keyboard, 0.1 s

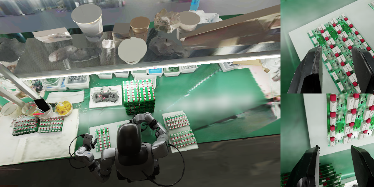R -84 1129 398, -35 93 9, -92 -33 -21, 35. L -346 1088 285, 21 63 75, 96 3 -29, 34. Camera 1191, -2 86 51, 100 2 0

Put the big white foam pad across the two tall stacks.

R> d19 r5 s2 k4 e1 j4 x9 L> f5 w2 k3 e2 j7 x8
